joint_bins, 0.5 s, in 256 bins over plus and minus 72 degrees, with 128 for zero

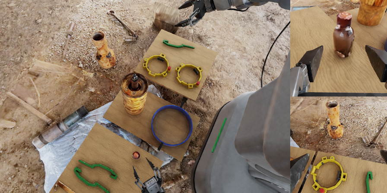R joints -105 42 55 126 48 -34 -6, 415 -329 395, 77 22 -60, 27 -96 -1, 101. L joints 93 -35 9 -85 -31 -40 -5, 268 255 148, 80 -46 -38, -50 -87 0, 63. Camera 255 238 917, 18 -32 -93, -87 -49 0

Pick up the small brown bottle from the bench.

128 128 128 128 128 128 128 255 124 119 122 132 131 136 135 161
